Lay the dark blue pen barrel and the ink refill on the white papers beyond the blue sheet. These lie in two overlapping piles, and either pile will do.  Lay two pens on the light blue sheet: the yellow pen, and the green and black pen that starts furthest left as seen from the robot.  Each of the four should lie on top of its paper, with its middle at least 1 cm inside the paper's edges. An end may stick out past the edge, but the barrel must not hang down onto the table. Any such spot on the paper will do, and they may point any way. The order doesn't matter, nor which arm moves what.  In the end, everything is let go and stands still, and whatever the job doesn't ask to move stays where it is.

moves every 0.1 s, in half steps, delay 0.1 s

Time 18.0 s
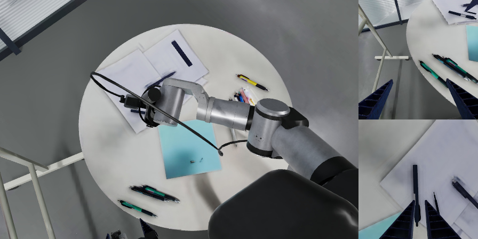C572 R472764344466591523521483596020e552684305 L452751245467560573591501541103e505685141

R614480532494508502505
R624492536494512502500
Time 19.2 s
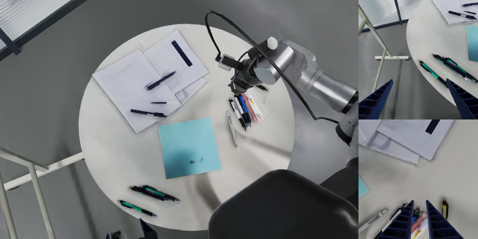C572 R545762369464591521543496590025e607678307 L452751245467560573591501541103e505685141

R602524535496512502500
R576526526496510502500
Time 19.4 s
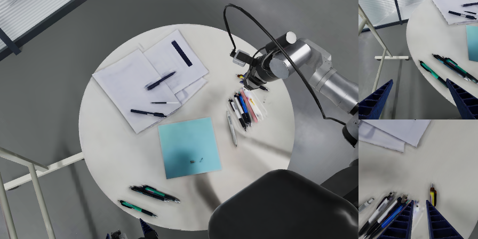C572 R555764372464591521546498589025e611678305 L452751245467560573591501541103e505685141

R563526521498508501500
R537524510
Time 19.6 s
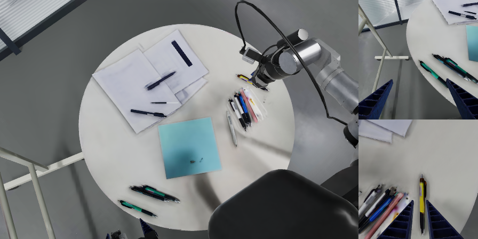C572 R562766375464591522549499587025e611678305 L452751245467560573591501541103e505685141

R521524504
R506514499
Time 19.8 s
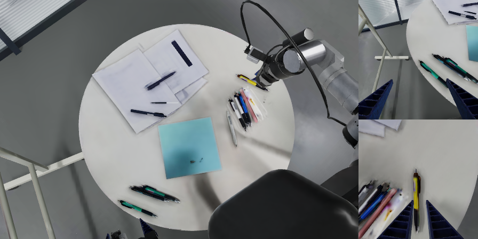C572 R566768376464591522550499587025e611678304 L452751245467560573591501541103e505685141

R502504499
hold
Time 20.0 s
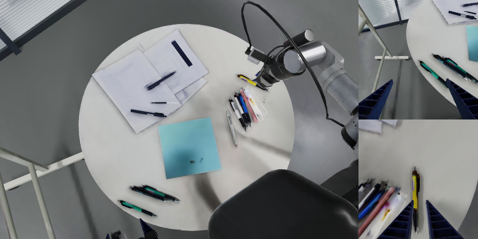C572 R566770376464591522550499587025e610679304 L452751245467560573591501541103e505685141

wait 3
R499506494
R499512487
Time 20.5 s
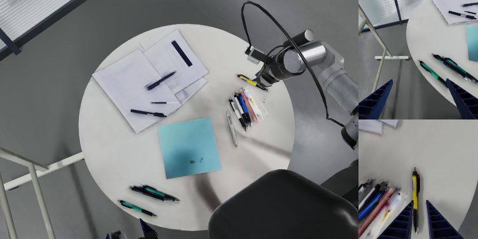C572 R566769376464591522550499587025e611679304 L452751245467560573591501541103e505685141

R500522485
R502528484
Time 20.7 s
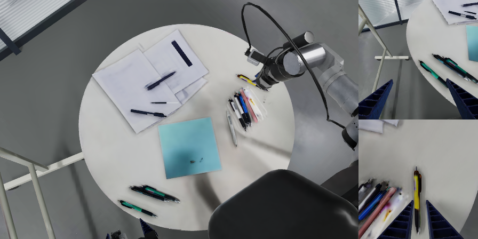C572 R566771375464590522550499586025e611680303 L452751245467560573591501541103e505685141

R503526488
R504520494
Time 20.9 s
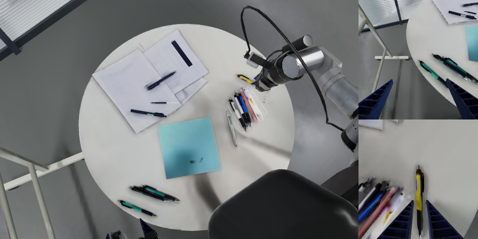C572 R566773374463590522550499586025e611681303 L452751245467560573591501541103e505685141

R504512498
R500508500
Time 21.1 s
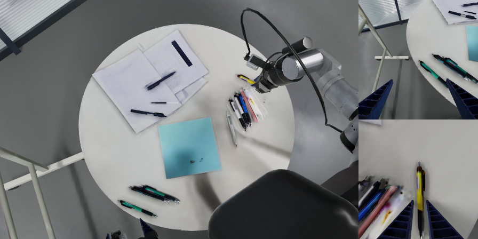C572 R566775373464591522550499586025e610681303 L452751245467560573591501541103e505685141

R499504503500498500475
R498502501500498500475
